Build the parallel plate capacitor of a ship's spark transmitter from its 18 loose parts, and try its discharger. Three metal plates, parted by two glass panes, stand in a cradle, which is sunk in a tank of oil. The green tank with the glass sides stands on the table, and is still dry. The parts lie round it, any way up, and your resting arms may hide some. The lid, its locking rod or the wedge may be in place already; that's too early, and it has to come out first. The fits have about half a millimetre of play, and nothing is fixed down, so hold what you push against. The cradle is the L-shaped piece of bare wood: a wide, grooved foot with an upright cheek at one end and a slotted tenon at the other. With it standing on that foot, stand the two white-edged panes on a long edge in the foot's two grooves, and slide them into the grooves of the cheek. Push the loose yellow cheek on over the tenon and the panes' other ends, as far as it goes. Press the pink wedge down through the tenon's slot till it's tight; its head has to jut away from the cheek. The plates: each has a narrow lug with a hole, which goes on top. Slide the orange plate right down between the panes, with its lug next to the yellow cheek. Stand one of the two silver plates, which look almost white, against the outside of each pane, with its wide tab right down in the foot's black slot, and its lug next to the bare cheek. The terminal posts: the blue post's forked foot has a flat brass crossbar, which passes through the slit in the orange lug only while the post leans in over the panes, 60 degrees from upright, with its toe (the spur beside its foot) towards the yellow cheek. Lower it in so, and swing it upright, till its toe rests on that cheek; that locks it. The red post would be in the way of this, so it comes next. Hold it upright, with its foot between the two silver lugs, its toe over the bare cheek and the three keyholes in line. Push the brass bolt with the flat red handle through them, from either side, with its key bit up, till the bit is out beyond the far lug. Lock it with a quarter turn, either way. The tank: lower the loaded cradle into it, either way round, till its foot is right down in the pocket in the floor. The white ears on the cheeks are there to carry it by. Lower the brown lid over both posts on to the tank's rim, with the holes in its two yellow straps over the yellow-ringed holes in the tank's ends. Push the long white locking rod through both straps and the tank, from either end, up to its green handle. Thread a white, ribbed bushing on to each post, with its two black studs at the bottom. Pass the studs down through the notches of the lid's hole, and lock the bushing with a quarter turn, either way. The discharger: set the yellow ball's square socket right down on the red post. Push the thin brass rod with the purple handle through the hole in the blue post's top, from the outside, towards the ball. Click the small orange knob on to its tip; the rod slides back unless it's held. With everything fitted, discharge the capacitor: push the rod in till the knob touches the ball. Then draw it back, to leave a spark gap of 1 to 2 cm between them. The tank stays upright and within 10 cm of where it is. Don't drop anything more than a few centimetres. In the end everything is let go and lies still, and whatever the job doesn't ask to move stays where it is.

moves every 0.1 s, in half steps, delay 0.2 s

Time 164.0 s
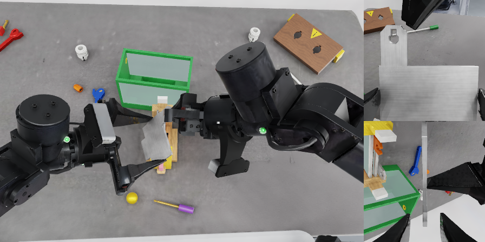C562 R506610308439571536421445474023 L496625303591533524524504403081

R487512508
R491508506
R492508504
R491510506
R494508505497500501477
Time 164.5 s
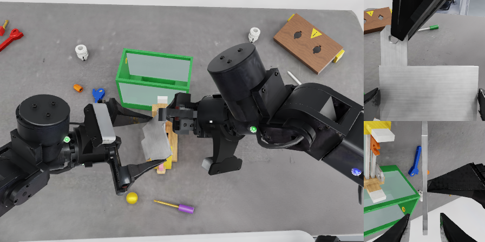C562 R504612309439571536421445474023 L496625303591533524524504403081

R496506502497500501477
R497502501500500500491
hold
hold
hold
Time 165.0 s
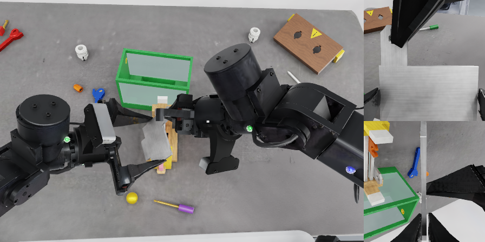C562 R503613309439571535421445474004 L496625303591533524524504403081

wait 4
L500498500501500498518
L500498500501500498518
L500498500500500500514
L498506499
L498506499
L498504499
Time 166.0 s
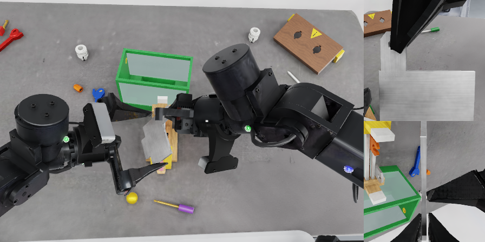C562 R503613310439571536421445474004 L496624303591532524524505403097

hold
L491498496
L482494495
L470490487
L460490480501498506500
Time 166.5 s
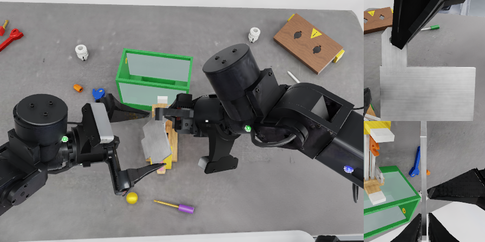C562 R503613310439571535421445474004 L494624303591533525525504403097

L471498475504494515500
L486506474504490522500
R502490501498502499497 L509514480509482533500
R502478504498504496497 L524520483513476538500
R509478516499514484497 L532524485516470545500
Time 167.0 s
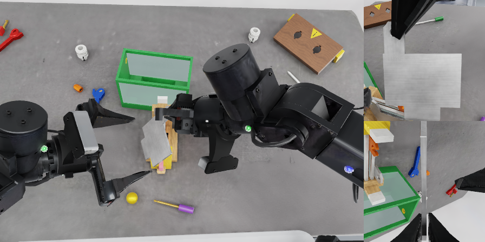C562 R503612310439571535421445474004 L490623297585542531529511405098

R520488528498524472497 L532526488517468546500
R537508542496538453497 L535528488518464551500
R549522553494550442497 L539528486519460554500
R555540555495554436497 L542526481524458557500
R557548551498552436497 L543524476527458560500
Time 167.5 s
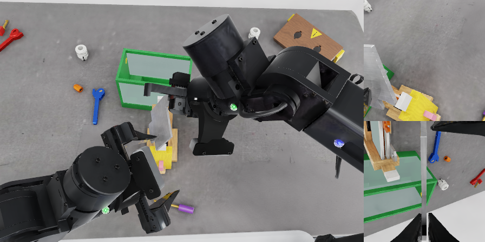C562 R505607317465582545407464494004 L503629291555565552536537415098

R546568539499540448497 L540520477529460556500
R537584530499530458497 L536516476529464554500
R519600518500518476497 L525510481527470545500
R509610508502510487497 L516508484524474539500
R494590505503504495497 L505502493518482527500
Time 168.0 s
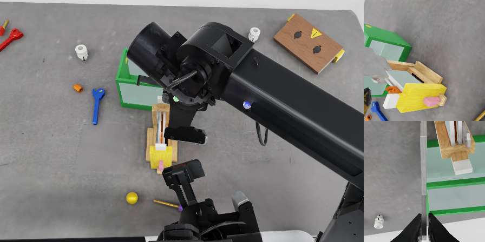C562 R510624325510588547402500522004 L517635284509567574532568434098

R487564508 L499498497515488517500
R488536507 L496494502510494510500
R493522503 L495496504508498506500
R499508502 L496496502505498503500
R503506502 L498494503
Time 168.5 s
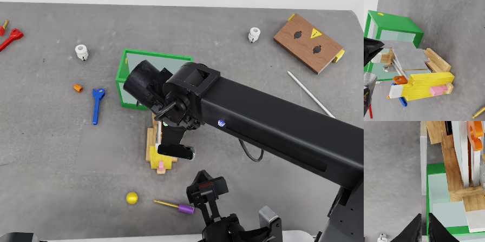C562 R508638326511587547403499524004 L519636282494562578529576442098

R504504501500500493497 L496496502
R504504501 L496498502
R507504500499498494497 L498498503
R507504500499498494497
R507504500
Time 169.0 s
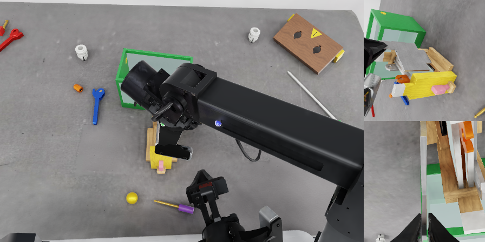C562 R507639326511587548403499524004 L519636282493561579529577443098

R504502501
hold
hold
hold
hold
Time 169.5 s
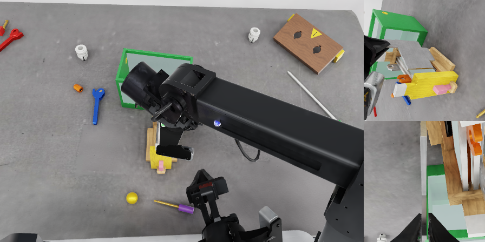C562 R508639326512587547403501524004 L518636282493560579528577443098

R496500499
R490500500
R482500498501496498497
R478500493501494498497
R478500490500490500497
R480500491500488500497
R482502495500484500497
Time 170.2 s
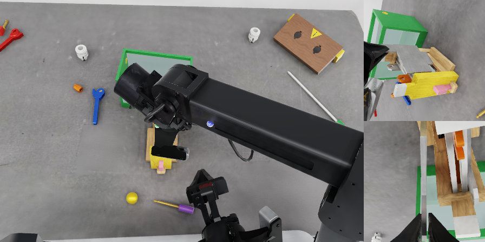C562 R505639325512587548402502520004 L518636282493560579528577443098

R479502498500480500497
R481500499499480502497
R481498499501480503497
R481496499501484503497
R483496500501486503497
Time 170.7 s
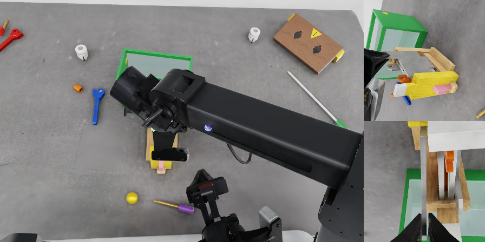C562 R502640325506587549400503507004 L518636282493560579528577443098

R487498501501490503497
R490502500501492503497
R493506500
R496506499
R496508499
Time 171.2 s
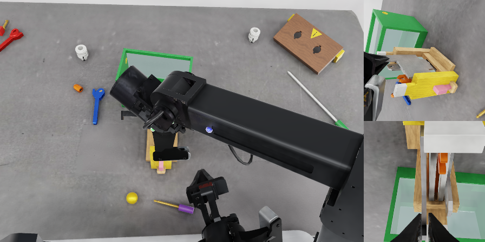C562 R500640326503587550400503500004 L518636282493560579528577443098

R496510499
R497514501
R497518501
R496524499
R495528497
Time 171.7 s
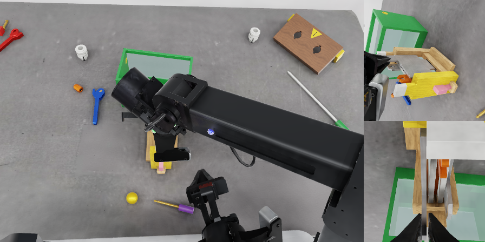C562 R500641326502586551400503499004 L518636282493560579528577443098

R493528495493500503497
R493530495493500503497
R499522494
R501510496
R499504497
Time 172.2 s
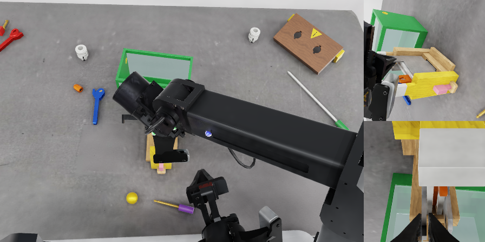C562 R500645326501586550400502500004 L518636282493560579528577443098

R501504496
R501504496
R501504496
R501504496
R501504496
R499504497
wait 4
R501502498
R500500500
R500500500500500500514
R500500500500500500509
R500500500500500500505
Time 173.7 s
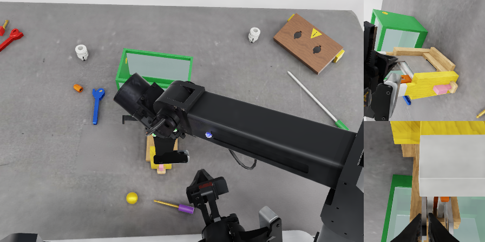C562 R500645326501587550400501500006 L518636282493560579528577443098

R499496504
R500494507
R499494504
R501490503
R499484502
R506472499
R512460496502504501500
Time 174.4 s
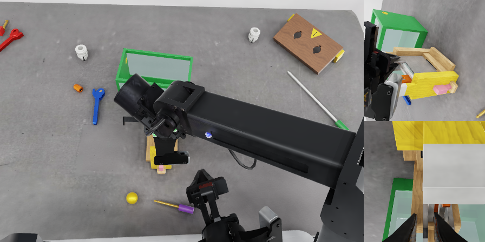C562 R500645326501587549400502500013 L518636282493560579528577443098

R537458506502510504500 L489492509499496494464
R558460518503516507500 L476486517501492488464
R588476538502524508500 L450478538498482474460
R605492548501530513500 L432474553498476464466
R600498549503528514500 L410482567496466453479
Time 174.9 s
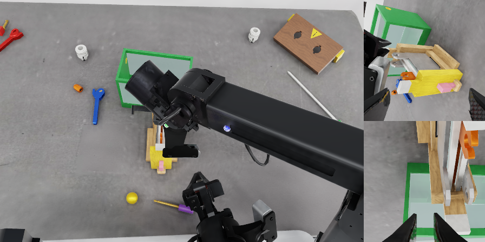C562 R510637328503587550400498509013 L513634286493561579535576445053

R586498544504524515500 L400496572493462447493
R558498532504516512500 L395512576492460441500
R539498522502510508500 L396518577494460438500
R515496510501504506500 L401520578496462439500
R502494504 L402518579497464440500
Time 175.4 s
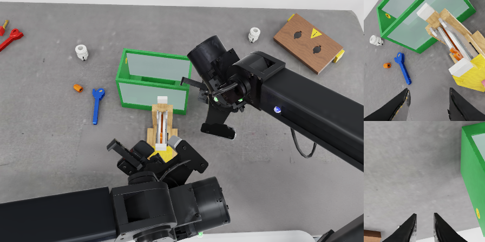C562 R530638338506587550405490529013 L486632305492566574577552462032

R497494501 L413530574498468446500
R497494501 L425542567499472448500
R497494501 L442570557501478457500
R497494501 L455588552503484461500
R497496501 L470594540504490469500
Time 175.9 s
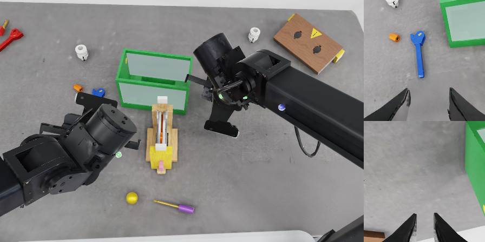C562 R530638338506587549405490530013 L462643322496570571598516490032

L479586534506492473500
L492558526506496480500
L498532521507498483500
L507508515506502487500
L509498508506502492500
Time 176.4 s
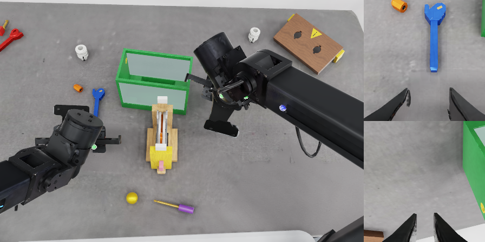C562 R530638338505586550405489529013 L454663327499571570600501499032

L510492507505502493500
L508494503
L508496503
L508496503
L505496503
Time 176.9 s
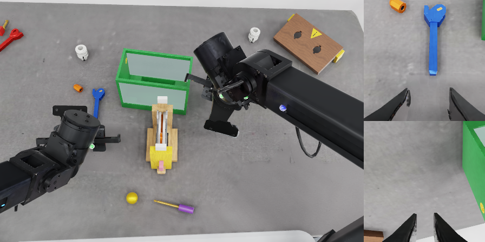C562 R530638338505586550405489529013 L455664328501571571600499499032

L503496502
hold
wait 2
L501510513
L500522524
L500528536
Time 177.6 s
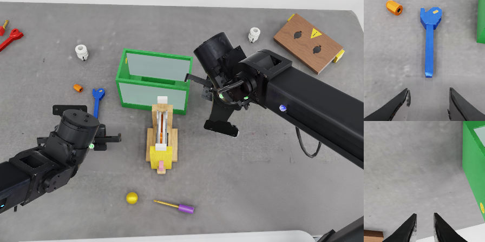C562 R530638338505586550405489529013 L455663329503570572600497499032

L500528539
L503520538
L502512526
L503510521
L502512518
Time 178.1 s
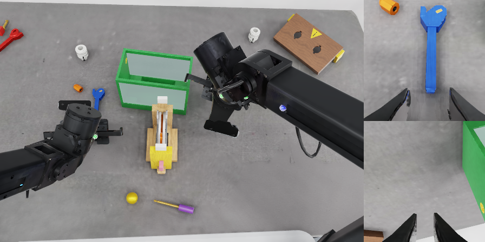C562 R530638338505586550405489529013 L455671336502570571600497499032

L502512518
L501508516
L501506516
L500508514
L500510514
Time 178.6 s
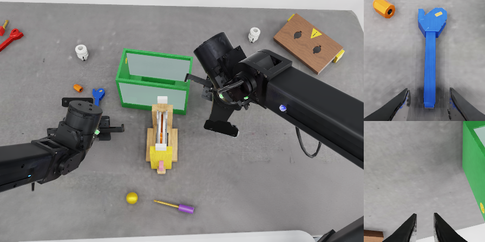C562 R530638338505586550405489529013 L455674339503570571600497499032

L501508513
L502502508502502501468
L502500504502502501468
L502500501502500501483
L500502500499500502491
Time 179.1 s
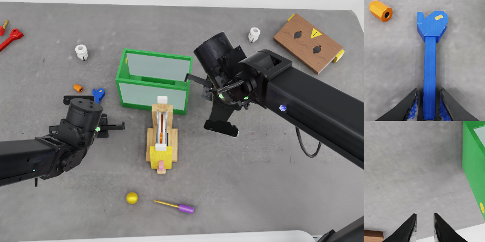C562 R530638338505586550405489529013 L455675341503570572600497499010

L500502500499500502491
L500502500499500502491
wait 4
R501498496497502508506 L498494499
R498494492496506517506 L498484499
R492486480488514538513 L503458499498500499491
R490482472483522554511 L509434504499498494491
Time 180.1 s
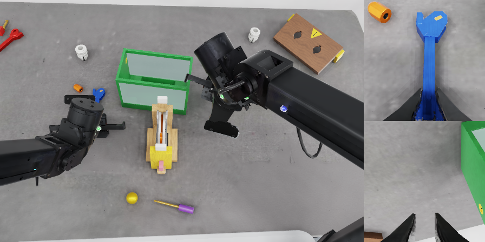C562 R529637337502587549406485530017 L455674341502571571600499498010

R487476462477528569506 L518406502495496489491
R484474455472530576500 L521392495487496487491
R480470455471532582500 L523378487483496486491
R476466457471532585500 L522372481480494484491
R477462460471532585500 L526376476476492481491
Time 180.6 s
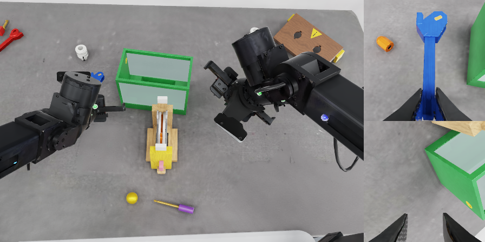C562 R529632329465586537433449554028 L459650342505573568600492500010

R477458460474532584500 L528382473475492480491
R478458461474532584500 L543408466466490472491
R479456464473532586500 L553428461456488465491
R482454466472532583500 L569456453446484455491
R482452466473530581500 L581472446440480449491
